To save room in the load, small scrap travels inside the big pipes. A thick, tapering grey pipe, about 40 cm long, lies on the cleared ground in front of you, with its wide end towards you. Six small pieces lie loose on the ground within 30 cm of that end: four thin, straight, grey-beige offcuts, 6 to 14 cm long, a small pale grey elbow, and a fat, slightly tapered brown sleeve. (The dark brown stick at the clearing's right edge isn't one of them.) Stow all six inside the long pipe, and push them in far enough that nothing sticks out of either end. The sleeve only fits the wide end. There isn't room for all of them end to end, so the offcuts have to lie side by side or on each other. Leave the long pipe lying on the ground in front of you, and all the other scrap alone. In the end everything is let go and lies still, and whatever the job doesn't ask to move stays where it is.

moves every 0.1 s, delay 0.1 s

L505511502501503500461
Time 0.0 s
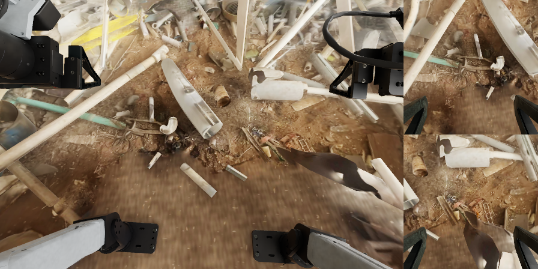C563 R573562301501587549600502495098 L436562307503588547600499496098

L510521504502506500461
L515531507504512500480
L518529513509518500500
L515516515511516500500
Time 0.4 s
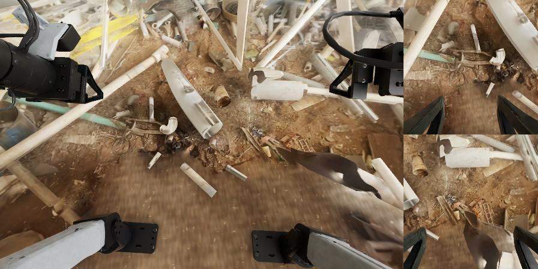C563 R573562301501587549600502495098 L438572306506590542600498491060

L517516517513518499500
L519518519514521498500
L518515515513518498500
L519517517513520498500
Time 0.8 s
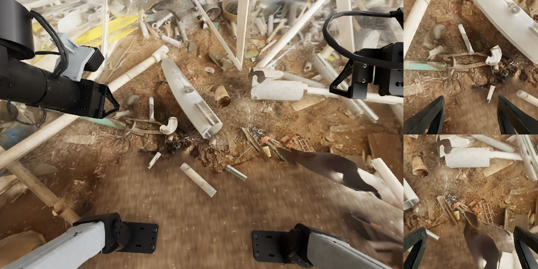C563 R573562301501587549600502495098 L442583307514589544597497475060

L521517519514522498500
L519514516513519498500
L520516516513520497500
L522519518513522496500
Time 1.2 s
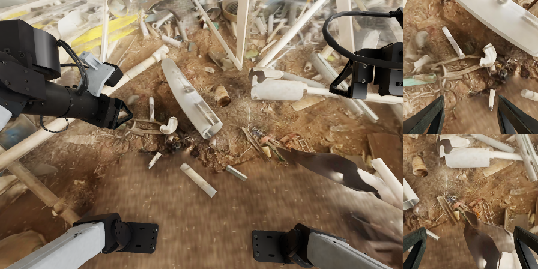C563 R573562301501587549600502495098 L446592309523586545591497460060

L519515515512519496500
L521519515511520496500
L522522517512522496500
L520520515510519496500
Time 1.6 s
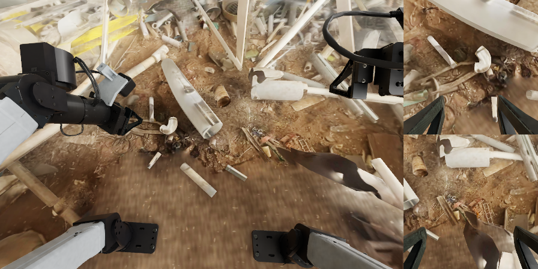C563 R573562301501587549600502495098 L450601312533583546583497445060

L521523514510521495500
L523523515511522494500
L521518513510519495500
L520519512509519494500
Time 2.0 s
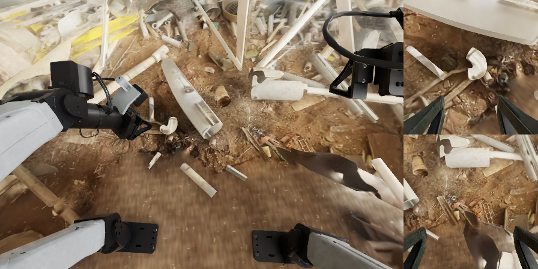C563 R573562301501587549600502495098 L455611314543580542573496431060

L519515512510518494500
L519516511509518494500
L517514508508515495500
L515510507507513495500
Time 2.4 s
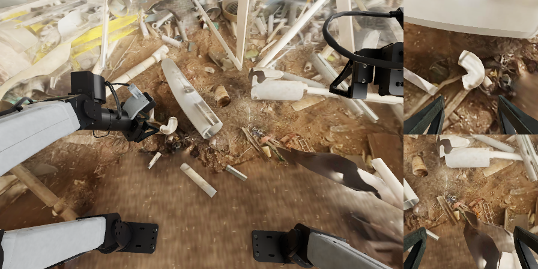C563 R573562301501587549600502495098 L459619316551577537562497421060

L513507506507510495500
L511507504505509495500
L511506502504508496500
L511505502504507496500
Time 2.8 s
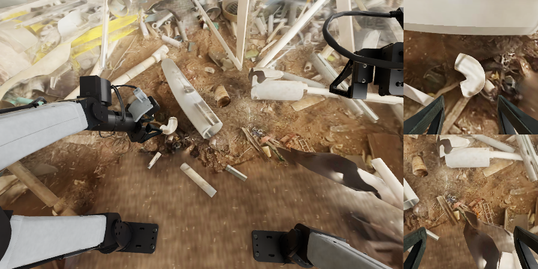C563 R573562301501587549600502495098 L460623318555575536556499417060

L510505502504507496500
L510507501503506495500
L509505501502506495500
L509502500502505496500
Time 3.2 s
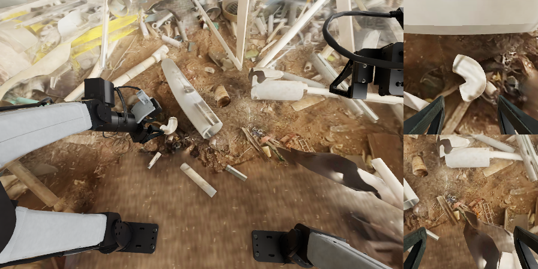C563 R573562301501587549600502495098 L461625318557574535552500415060

L508499500502504496500
L507497500502503496500
L507497500502503496500
L507498499501503496500
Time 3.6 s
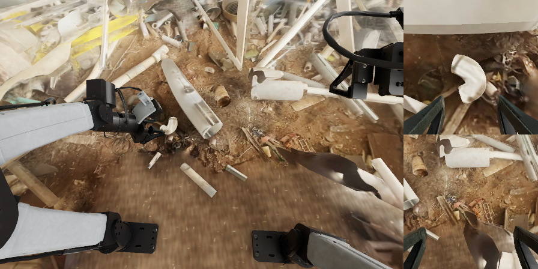C563 R573562301501587549600502495098 L462626318558574535551500414060

L506499499501502497500
L504500499
L502500499
hold
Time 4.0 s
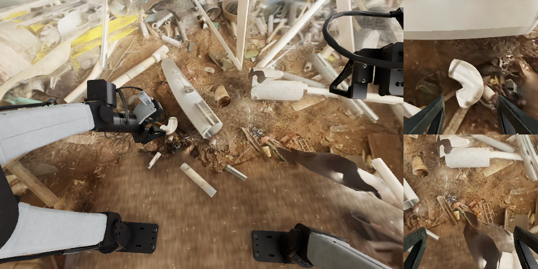C563 R573562301501587549600502495098 L463625318560572534549500413060

hold
hold
hold
L502509502
L504516503
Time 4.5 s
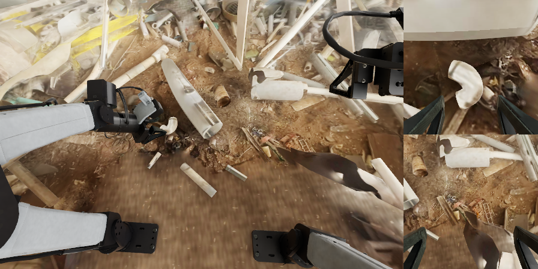C563 R573562301501587549600502495098 L464625318561571534549500413060

L505519504
L503516505
L500511507503498501500
L499509507503497501500
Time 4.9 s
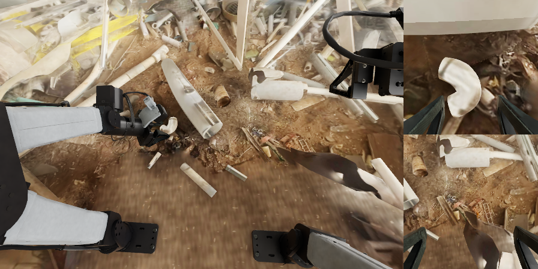C563 R573562301501587549600502495098 L466631318562572532548498412060

L498509505502497501500
L498508505
L498508505
L498508505
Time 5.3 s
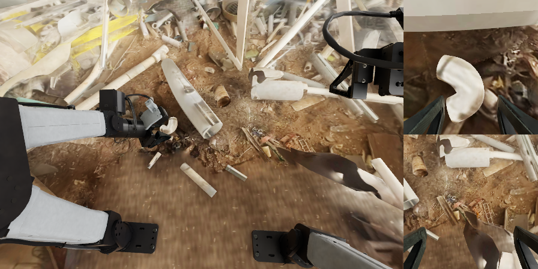C563 R573562301501587549600502495098 L466634319562571534548500413060

L498506504
L498504503
L497502503
L497501502
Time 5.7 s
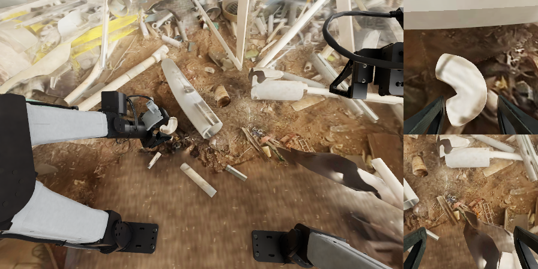C563 R573562301501587549600502495098 L466636319562571535549500413060

L497501502
L497502502
L497502502
L498501501
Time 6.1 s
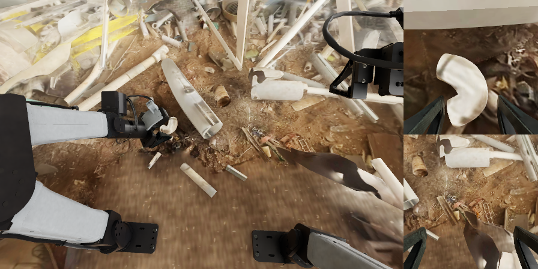C563 R573562301501587549600502495098 L466636319561571535549500413060

L498501501
hold
hold
hold
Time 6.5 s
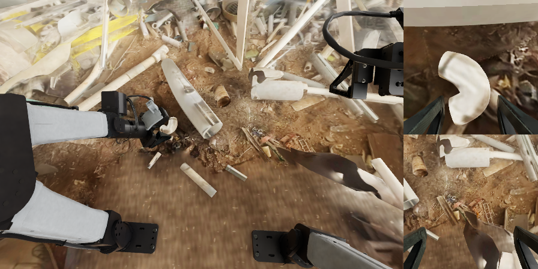C563 R573562301501587549600502495098 L465636320560572535550501413060

hold
L500499500500501500469
L500499500500500500469
L500499500500500500484
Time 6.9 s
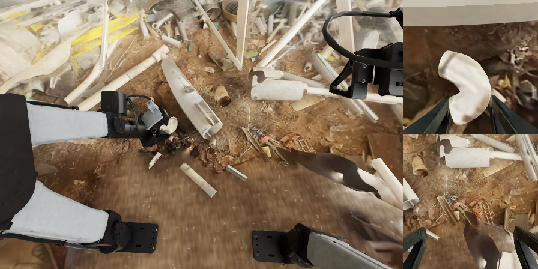C563 R573562301501587549600502495098 L465636320560572535550501414042

L501500500500501500490
L501499500500501499490
L501499500500501499490
L504489498500499499490
L507478496500498499490
L515468491502490498490
L521460488504483497490
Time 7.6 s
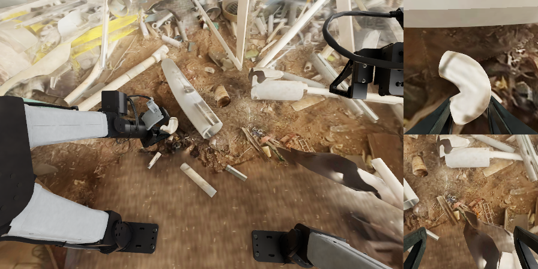C563 R573562301501587549600502495098 L467634319560572535551500414039

L525463484504477496490
L525467488504472495490
L523471492504469495490
L522472494505467495490
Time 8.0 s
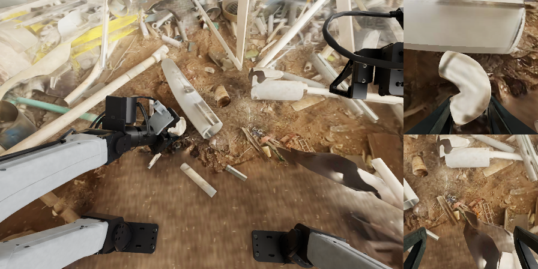C563 R573562301501587549600502495098 L477624310555570546563501422039

L522473497506465495490
L521474498507463495490
L520477498508461495490
L517478499508460495490
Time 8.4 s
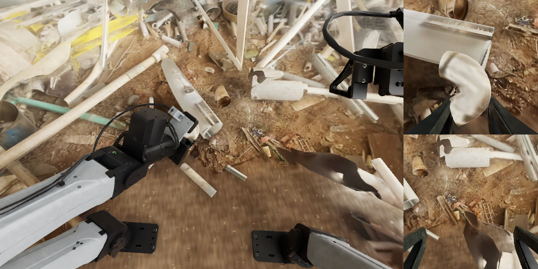C563 R573562301501587549600502495098 L490619303545568558577503437039

L518478501510459495490
L519477504510459495490
L521480505511459495490
L520483504511460496490
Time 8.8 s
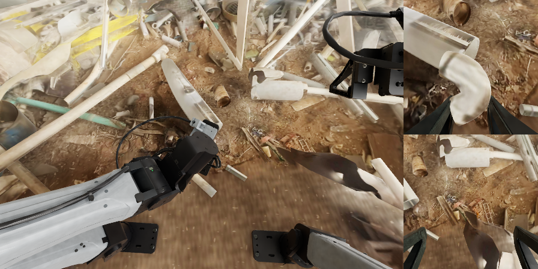C563 R573562301501587549600502495098 L502617298527566570591505459039

L520489504512460497490
L520493503512462497490
L516501505512463498490
L512507506512465500490
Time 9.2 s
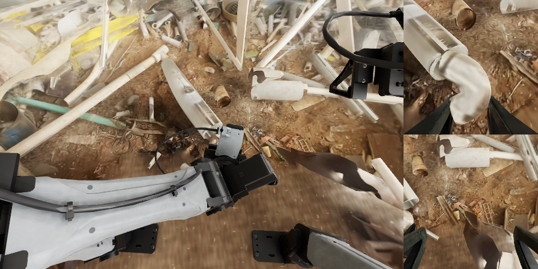C563 R573562301501587549600502495098 L516618296505563578599506489039

L500503507511473500490
L493505508510476502490
L489505508510479503490
L495507510510481503490
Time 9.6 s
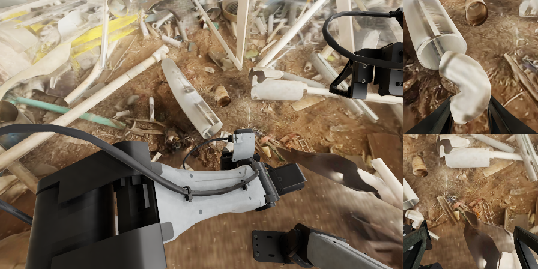C563 R573562301501587549600502495098 L521624297485560579599505514039

L493505508509486504490
L488502507508489504490
L489498507508491504490
L491498508507493504490
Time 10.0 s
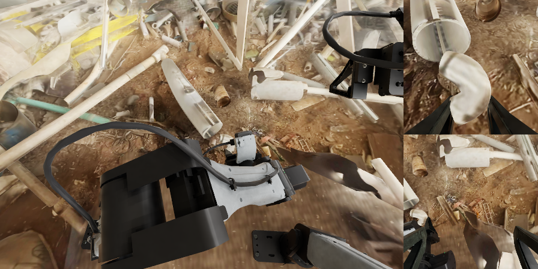C563 R573562301501587549600502495098 L522629298475558578596505528039

L492499508507494505490
L491499507507495505490
L492498508507495505490
L491498509506496505490
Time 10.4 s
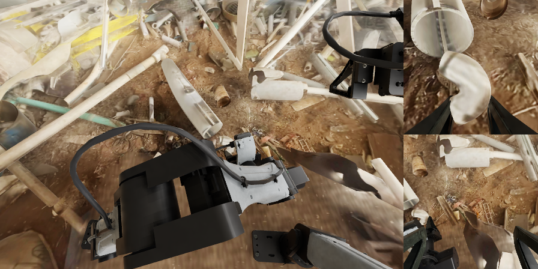C563 R573562301501587549600502495098 L522632298471557577594504533039

L492496509506496505490
L491494508506497505490
L492492507506498505490
L492491506506499506490
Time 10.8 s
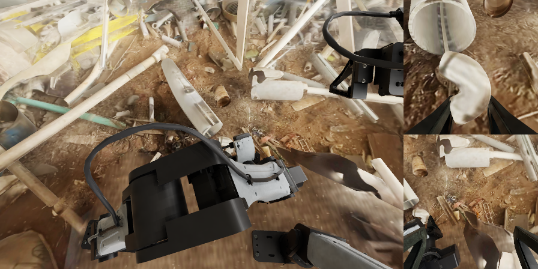C563 R573562301501587549600502495098 L522634299469557576593503536039

L492491507505500506490
L493491507505500506490
L494492506505500505490
L495494504504500504490
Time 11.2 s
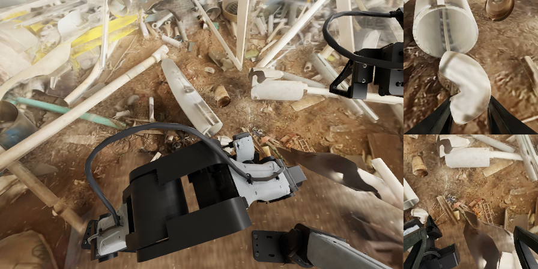C563 R573562301501587549600502495098 L521633300467554577593505536039

L498496502502500503490
L499498501
hold
hold
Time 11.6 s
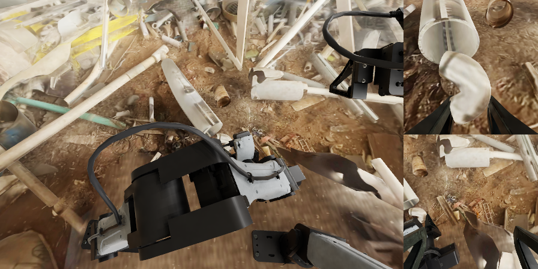C563 R573562301501587549600502495098 L520631300465551579593507536039

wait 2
L494502506
L489502512
L483502518
L483499521
L493492516500502496490
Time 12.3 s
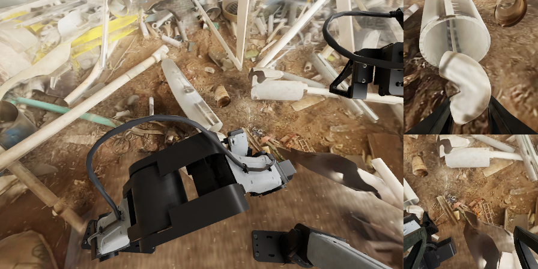C563 R573562301501587549600501495098 L515635304462551577592511538039

L499487515501503494490
L501487514501503494490
L499490513501503495490
L499491511501502496490
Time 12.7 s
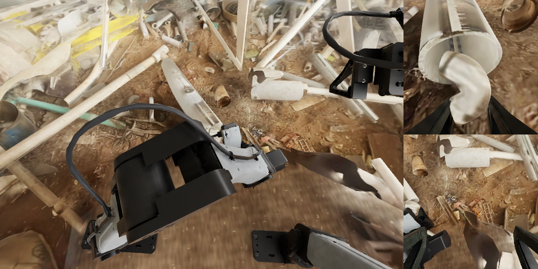C563 R573562301501587549600501495098 L511634309462551577592511538039

L500492509501502496490
L502491508501502496490
L501490508501502495490
L500489509501502495490
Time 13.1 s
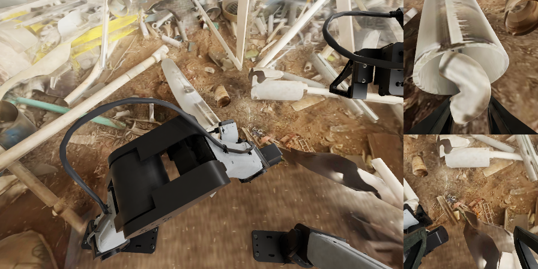C563 R573562301501587549600501495098 L510635312462551577592511538039

L499489508501502495490
L501490508501502495490
L503491505501502495490
L503491503501501495490
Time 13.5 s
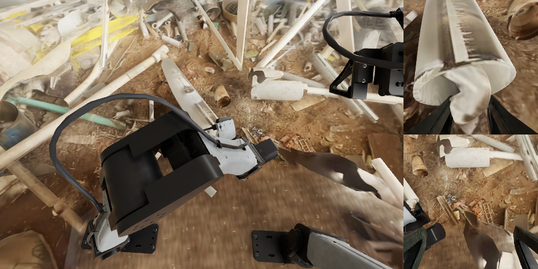C563 R573562301501587549600501495098 L508634314462551577592512538039

L503492502501501495490
L503492501501501495490
L503492501501501495490
L503492501501501496490
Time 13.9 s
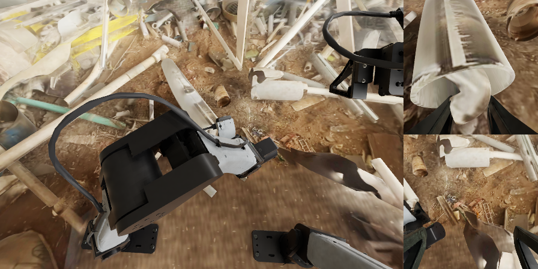C563 R573562301501587549600502495098 L508634314462551577592511537039

L503493501500501496490
L504495500500501497490
L503499499
L502502499
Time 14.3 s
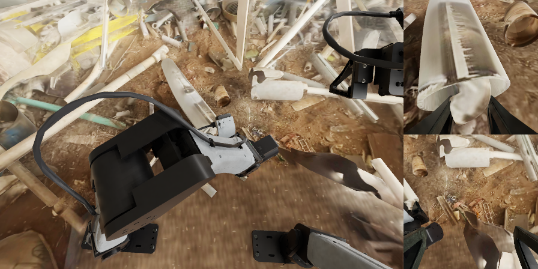C563 R573562301501587549600502495098 L508631315464551578593508537039

L501503499
L500502499
L500502499
hold
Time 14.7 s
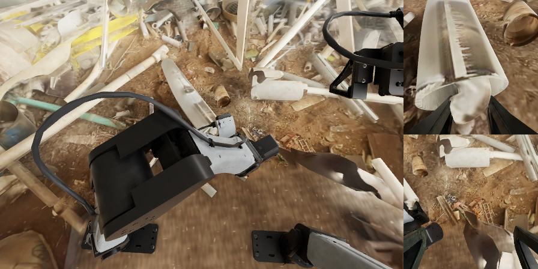C563 R573562301501587549600502495098 L509632315465552578593508537039

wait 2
R500500500500500500460 L500501499500500500514
R500500500500500500460 L500501499500500500505
R500500500500500500466
R500500500500500500487
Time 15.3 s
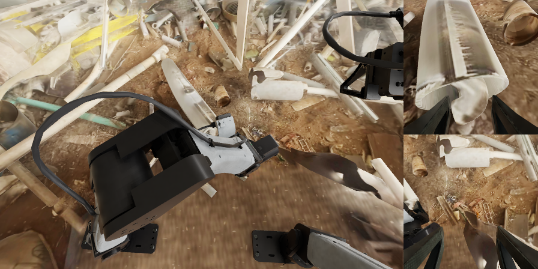C563 R573562301501587549600501495056 L509632315465552578593508537046

R500500500500500500494
hold
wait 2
R493507496500498500500 L507500491
R486514492500497500500 L514499481
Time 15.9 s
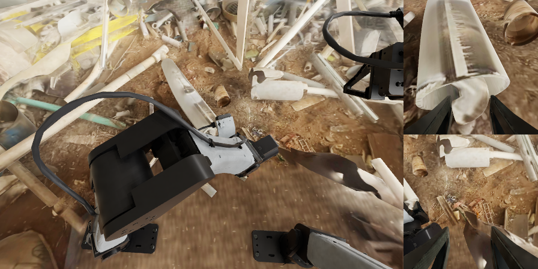C563 R573562301501587549600502495047 L508632315465552578593508537044

R478521487501493500500 L517492470498501499500
R474519485504491499500 L516486463496502498500
R478514488505492499500 L507486467494501499500
R477514490505491499500 L486487473493500498500
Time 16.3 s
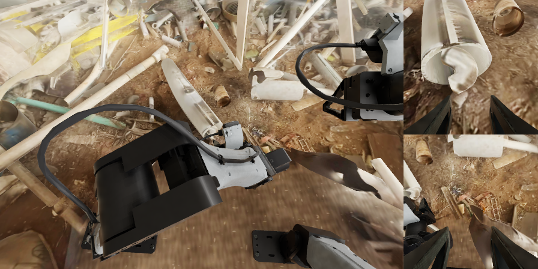C563 R565570296497588547600502503047 L514630306468554578594507533044

R477518491505490500500 L472487478492500495500
R476520490504490500500 L463490481492501495500
R476520490504490500500 L462496492492502495500
R475517491505490500500 L465500505492503495500
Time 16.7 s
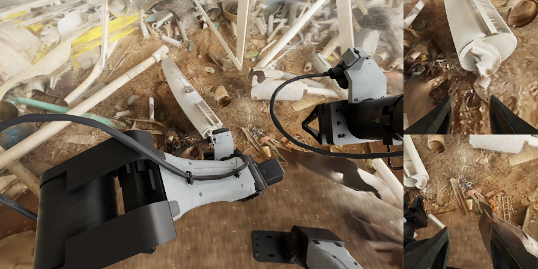C563 R558578291492588547599502514047 L505627298471560574595507532044

R474519491505490500500 L464501512491504495500
R483511495504494500500 L480500511494504496500
R484511495504495501500 L484499513494506495500
R482513494505494501500 L483500516494507495500
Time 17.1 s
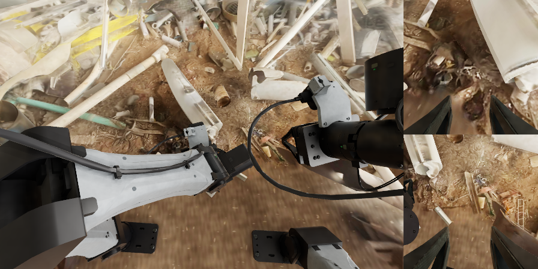C563 R550585287486587547597501526047 L491627300472566569594507532044

R476521489504491501500 L472500519493507495500
R483513492503494501500 L481497516495506496500
R484511495504495501500 L486497518495508496500
R481513495504494501500 L485499520494509496500
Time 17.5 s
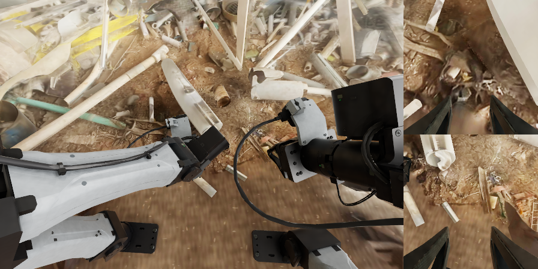C563 R543591283481586547593502535047 L481627304475572565595506530044

R476520490504492501500 L475500523493508495500
R483513493503495501500 L483498519496507496500
R484512496504496501500 L488497520496509495500
R482513496504495501500 L487498522495510495500
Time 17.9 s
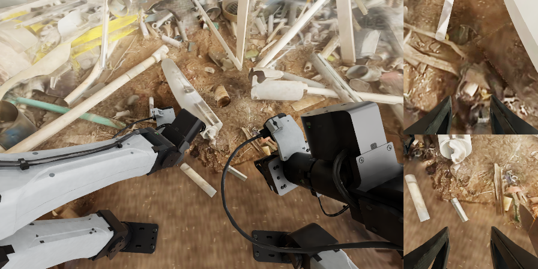C563 R537598279476586545589501545047 L471628310478577560596505528044

R476520491504493501500 L477497527494509495500
R483513494503496502500 L485496522497508496500
R483512496504496502500 L489494524498510495500
R481512496505496503500 L489493530498510494500
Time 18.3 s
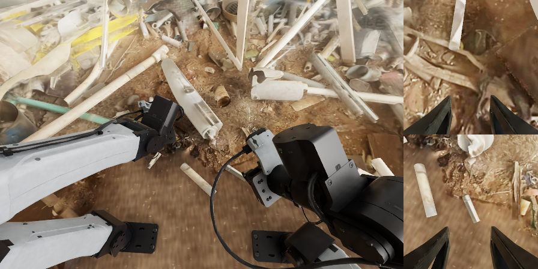C563 R530605275472586543585501553047 L461630314481583553596506526044

R476519492504493502500 L480492537497509494500
R482513495503496502500 L487492532499508495500
R481512497504496503500 L493497527499509496500
R476515495505494504500 L493502524498509497500
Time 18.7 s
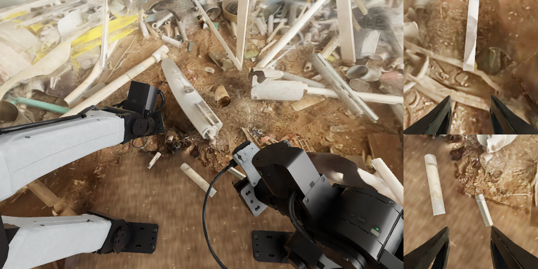C563 R524611271468585541579501561047 L453629321485586550597503523044

R474519492504492503500 L491502526499507497500
R474520492503493503500 L493499523501505497500
R475515496504495504500 L501495517502505497500
R477514497504495504500 L506493515504505497500
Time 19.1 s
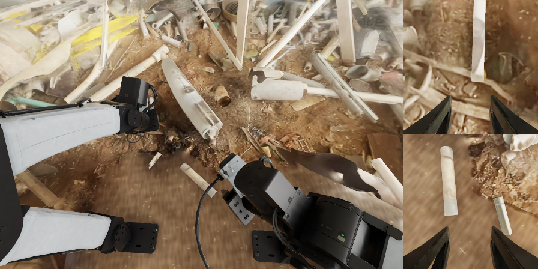C563 R517618266462584538572501569047 L449632324488588546598503519044

R480511499504497504500 L506493515504504498500
R484504502504499504500 L505493514504502498500
R487503502504499504500 L504493514504502498500
R489503502503500503500 L503494513504501498500
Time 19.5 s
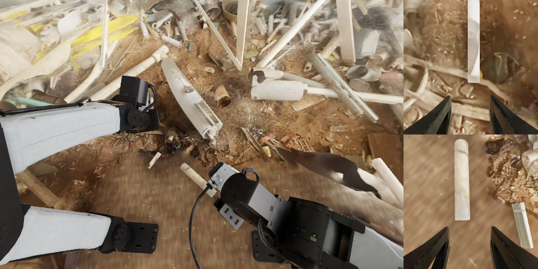C563 R512624264460584537568500574047 L450631325491588546599502516044

R492505501502500502500 L502496509503501499500
R492505501502500502500 L501498505
R493505501 L501499502
R493505501502500502500
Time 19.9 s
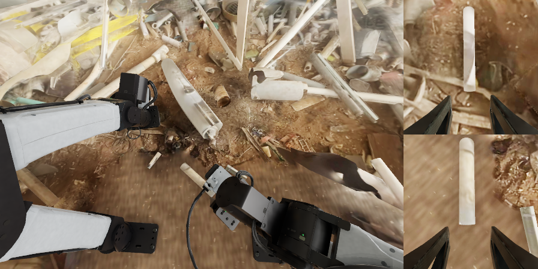C563 R510626263458583536566501575047 L450630328492587549599500515044

R493505501
R495502502
R496500502
R497498503
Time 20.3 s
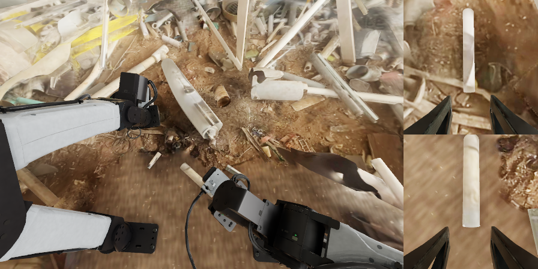C563 R509628263458583536566501575047 L451630328492587549599500515044

R498499503
R499499502
R499499502
hold
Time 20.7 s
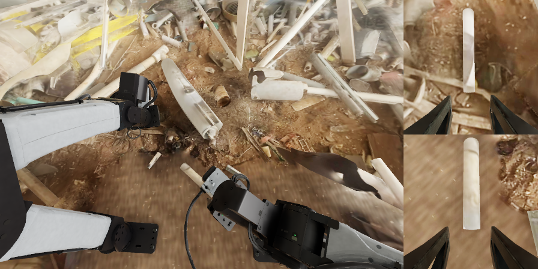C563 R508628263457582537566501575047 L451630328492587549599500515044

hold
hold
hold
hold
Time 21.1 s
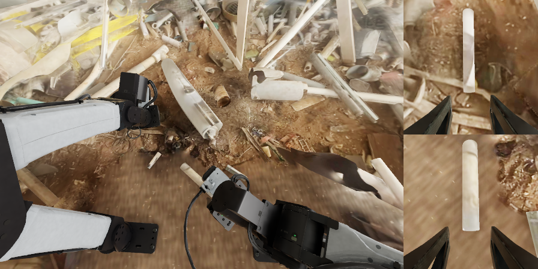C563 R508628264457582538567500575047 L451630328492587549599500515044

hold
R499508502
R497513504
R496515504
R495511504
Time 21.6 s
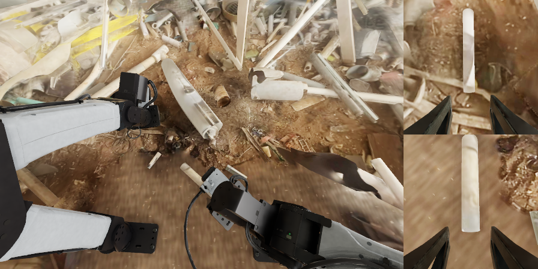C563 R508631264459583537567500575047 L451630328492587549599500515044

R493505505502499503500
R494504505502499503500
R495505504
R496506503
